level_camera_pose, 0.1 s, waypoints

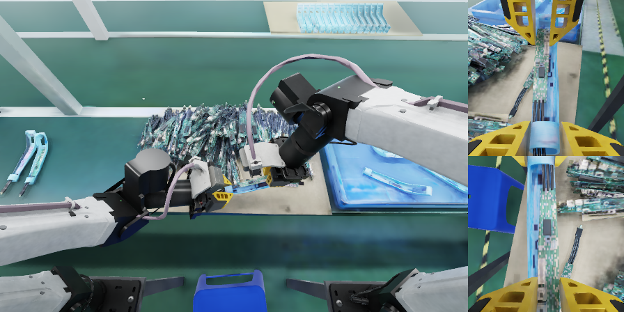R 80 442 192, -36 93 -10, -21 2 98, 14. L -18 462 166, 91 37 19, 21 -3 -98, 20. Camera 559, 0 87 49, 100 1 0
R520610298464593490479502598014 L495615291591537519521497402020

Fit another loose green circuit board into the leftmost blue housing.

R521612297465593490479502598000 L495616291591538518521497402009
